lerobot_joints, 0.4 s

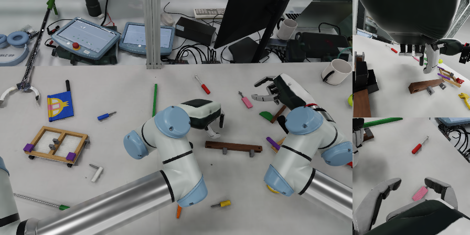R joints 46 -67 95 -226 -54 -50, 717 -376 122, 34 68 -65, 90 -43 3, 46, tips 28 101 207, 30 160 208, 11 102 144, -14 105 142, -31 108 141. L joints -26 -162 -58 23 76 -278, 578 -228 65, -24 -56 -79, 91 -40 1, 29, tips -29 99 210, -32 142 212, -15 98 148, 10 103 143, 26 109 140. Camera 189 -13 804, 52 -6 -85, -5 -100 4
{"right_j1.pos": 46.1, "right_j2.pos": -67.0, "right_j3.pos": 95.2, "right_j4.pos": -226.0, "right_j5.pos": -54.5, "right_j6.pos": -49.9, "right_grip.pos": 49, "right_thumb_x.pos": 28.4, "right_thumb_y.pos": 101.4, "right_thumb_z.pos": 207.1, "right_index_x.pos": 30.5, "right_index_y.pos": 159.6, "right_index_z.pos": 207.8, "right_middle_x.pos": 11.0, "right_middle_y.pos": 102.3, "right_middle_z.pos": 144.2, "right_ring_x.pos": -14.0, "right_ring_y.pos": 104.6, "right_ring_z.pos": 142.1, "right_little_x.pos": -31.4, "right_little_y.pos": 107.9, "right_little_z.pos": 141.2, "left_j1.pos": -26.3, "left_j2.pos": -161.7, "left_j3.pos": -57.7, "left_j4.pos": 22.5, "left_j5.pos": 76.3, "left_j6.pos": -278.3, "left_grip.pos": 30, "left_thumb_x.pos": -29.0, "left_thumb_y.pos": 99.3, "left_thumb_z.pos": 210.4, "left_index_x.pos": -31.8, "left_index_y.pos": 141.6, "left_index_z.pos": 212.1, "left_middle_x.pos": -14.5, "left_middle_y.pos": 97.9, "left_middle_z.pos": 147.9, "left_ring_x.pos": 9.7, "left_ring_y.pos": 103.3, "left_ring_z.pos": 143.2, "left_little_x.pos": 26.4, "left_little_y.pos": 108.6, "left_little_z.pos": 140.5}

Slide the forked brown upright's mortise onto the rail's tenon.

{"right_j1.pos": 46.1, "right_j2.pos": -67.0, "right_j3.pos": 95.2, "right_j4.pos": -226.0, "right_j5.pos": -54.5, "right_j6.pos": -49.9, "right_grip.pos": 56, "right_thumb_x.pos": 28.3, "right_thumb_y.pos": 101.8, "right_thumb_z.pos": 207.0, "right_index_x.pos": 30.4, "right_index_y.pos": 159.1, "right_index_z.pos": 207.7, "right_middle_x.pos": 11.0, "right_middle_y.pos": 102.3, "right_middle_z.pos": 144.2, "right_ring_x.pos": -14.0, "right_ring_y.pos": 104.6, "right_ring_z.pos": 142.1, "right_little_x.pos": -31.4, "right_little_y.pos": 107.9, "right_little_z.pos": 141.2, "left_j1.pos": -18.6, "left_j2.pos": -161.7, "left_j3.pos": -64.6, "left_j4.pos": 41.0, "left_j5.pos": 55.2, "left_j6.pos": -280.7, "left_grip.pos": 38, "left_thumb_x.pos": -29.0, "left_thumb_y.pos": 99.4, "left_thumb_z.pos": 210.4, "left_index_x.pos": -31.8, "left_index_y.pos": 141.5, "left_index_z.pos": 212.1, "left_middle_x.pos": -14.5, "left_middle_y.pos": 97.9, "left_middle_z.pos": 147.9, "left_ring_x.pos": 9.7, "left_ring_y.pos": 103.3, "left_ring_z.pos": 143.1, "left_little_x.pos": 26.4, "left_little_y.pos": 108.6, "left_little_z.pos": 140.5}
